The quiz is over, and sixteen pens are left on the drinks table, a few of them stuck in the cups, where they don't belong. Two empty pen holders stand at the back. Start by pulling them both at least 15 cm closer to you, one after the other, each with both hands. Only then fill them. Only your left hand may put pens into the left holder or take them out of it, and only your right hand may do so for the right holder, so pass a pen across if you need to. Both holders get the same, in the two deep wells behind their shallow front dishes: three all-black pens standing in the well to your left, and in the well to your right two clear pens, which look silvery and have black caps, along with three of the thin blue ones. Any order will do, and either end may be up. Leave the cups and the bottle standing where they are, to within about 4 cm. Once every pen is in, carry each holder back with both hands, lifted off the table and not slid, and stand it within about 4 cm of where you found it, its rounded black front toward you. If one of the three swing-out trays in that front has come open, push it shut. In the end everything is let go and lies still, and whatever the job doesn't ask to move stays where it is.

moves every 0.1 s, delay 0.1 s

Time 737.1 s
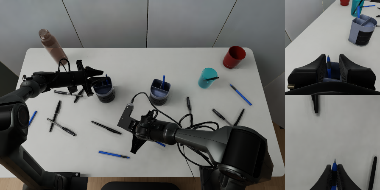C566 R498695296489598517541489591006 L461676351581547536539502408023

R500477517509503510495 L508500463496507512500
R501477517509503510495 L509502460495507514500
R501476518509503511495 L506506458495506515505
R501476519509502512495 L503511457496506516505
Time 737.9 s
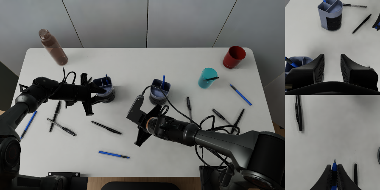C566 R500688304471591531548486586006 L466675326570569520524504403027

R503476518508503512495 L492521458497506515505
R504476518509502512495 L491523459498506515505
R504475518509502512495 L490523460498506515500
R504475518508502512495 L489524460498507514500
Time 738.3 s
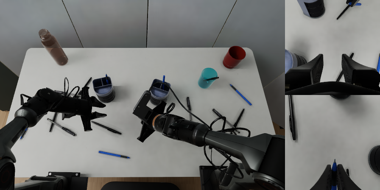C566 R502684308463585538553486584006 L465679312560579513516504401032

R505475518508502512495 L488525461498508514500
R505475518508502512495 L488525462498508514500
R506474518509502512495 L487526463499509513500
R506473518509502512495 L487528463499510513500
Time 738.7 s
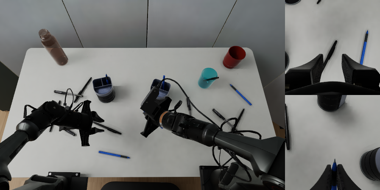C566 R504680313455578543557488581006 L463686299550586506506503400032

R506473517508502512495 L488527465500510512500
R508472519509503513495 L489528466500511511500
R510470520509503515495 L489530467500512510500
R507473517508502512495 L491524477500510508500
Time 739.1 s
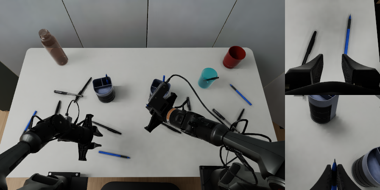C566 R507676318447569550561490579006 L460694286540591498494501400032

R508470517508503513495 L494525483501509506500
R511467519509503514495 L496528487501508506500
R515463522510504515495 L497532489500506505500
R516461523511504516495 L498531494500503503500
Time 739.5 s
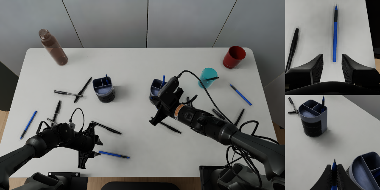C566 R511670323441558556566493575006 L460701280535594495485500401032

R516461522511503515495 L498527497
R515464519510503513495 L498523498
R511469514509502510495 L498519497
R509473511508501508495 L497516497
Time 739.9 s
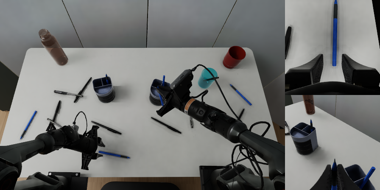C566 R516662330436544564570498571006 L460708280535594495484501401032

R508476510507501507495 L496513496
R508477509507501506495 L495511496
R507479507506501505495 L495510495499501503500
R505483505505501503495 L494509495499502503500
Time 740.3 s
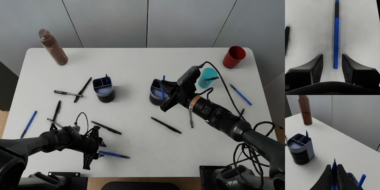C566 R519657333435536567572500570006 L461710280535594496484502401032

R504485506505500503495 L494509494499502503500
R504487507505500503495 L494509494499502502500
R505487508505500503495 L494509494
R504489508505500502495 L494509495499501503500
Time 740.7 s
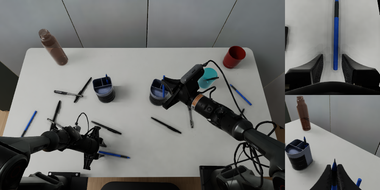C566 R520655335434532569573501569006 L461711280535594496484502401032

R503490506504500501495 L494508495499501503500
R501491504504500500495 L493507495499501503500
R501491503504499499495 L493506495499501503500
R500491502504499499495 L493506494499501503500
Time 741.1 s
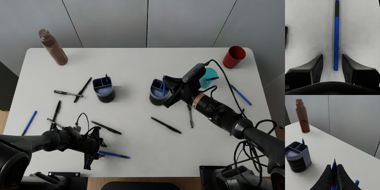C566 R521655336434530569573502569006 L461712280535594496484502401032

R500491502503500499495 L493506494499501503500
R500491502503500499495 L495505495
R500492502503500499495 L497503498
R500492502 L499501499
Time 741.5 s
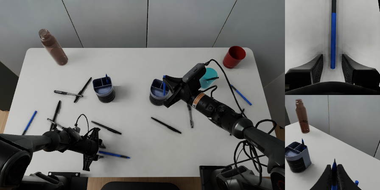C566 R521655337434529569573501569006 L460713279533594495483501401032

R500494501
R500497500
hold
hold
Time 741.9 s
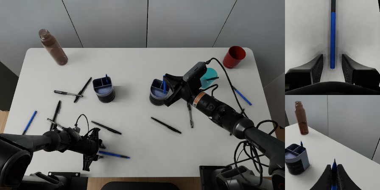C566 R522653337435528570573500568006 L460713279533594495483501401032

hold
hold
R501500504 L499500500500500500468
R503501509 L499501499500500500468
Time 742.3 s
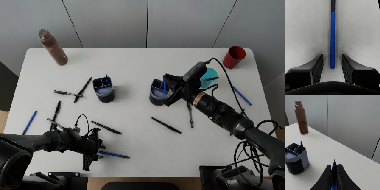C566 R522653337435528570573499568006 L460713279533594495483501401025

R506502518 L499501500500500500482
R509504525499499501495 L499501501500500500495
R509504525 L499500501500500500495
R507503523 L499499500500500501495
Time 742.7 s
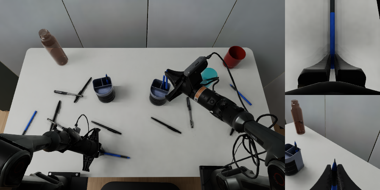C566 R523653343435529570573497569006 L460713279533594495482501402006

R505505516 L499495500
R504507512 L499490501
R502512506 L499484504502501500495
R501516503 L501479507504501498495
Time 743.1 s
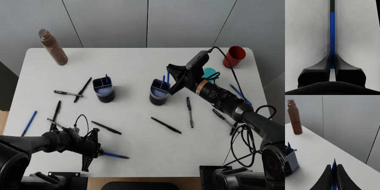C566 R525654348434529569572498569006 L459712278531595495483500402006

R501521502 L500479512508503498495
R503526501 L499481516511504498495
R505532501 L498484519514505499495
R505535500 L498485520515506499495
